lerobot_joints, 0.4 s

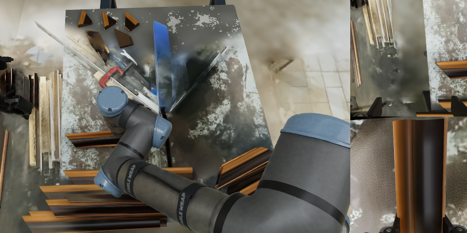R joints -35 -121 -100 -50 90 145, 458 152 23, 0 0 -100, -100 0 0, 51. L joints -56 -90 -106 -74 90 36, 473 435 234, 1 0 -100, -5 -100 0, 88. Camera 171 52 939, 36 -8 -93, -8 -100 5
{"right_j1.pos": -34.6, "right_j2.pos": -120.9, "right_j3.pos": -99.5, "right_j4.pos": -49.6, "right_j5.pos": 89.9, "right_j6.pos": 145.5, "right_grip.pos": 59, "left_j1.pos": -56.4, "left_j2.pos": -90.1, "left_j3.pos": -105.5, "left_j4.pos": -74.2, "left_j5.pos": 90.1, "left_j6.pos": 36.2, "left_grip.pos": 100}

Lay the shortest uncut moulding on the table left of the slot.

{"right_j1.pos": -34.7, "right_j2.pos": -121.0, "right_j3.pos": -99.7, "right_j4.pos": -49.2, "right_j5.pos": 89.9, "right_j6.pos": 145.4, "right_grip.pos": 81, "left_j1.pos": -56.4, "left_j2.pos": -90.1, "left_j3.pos": -105.5, "left_j4.pos": -74.2, "left_j5.pos": 90.1, "left_j6.pos": 36.2, "left_grip.pos": 100}
